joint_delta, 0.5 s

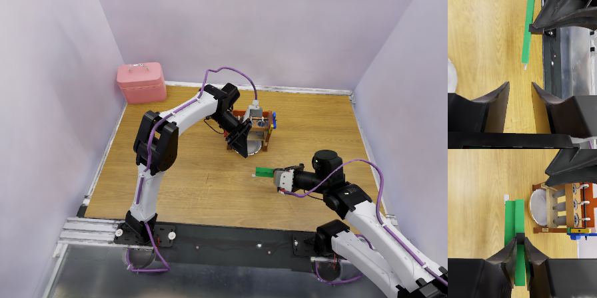R joints 24 40 25 -20 -33 -68, 204 -135 136, 39 79 -47, 76 0 65, 12. L joints -32 121 106 -65 61 36, 272 -27 152, -41 -77 -49, -79 4 61, 34. Camera -171 36 843, 54 2 -84, 6 -100 2

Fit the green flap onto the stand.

R605459480464571487488 L456569509466565533499
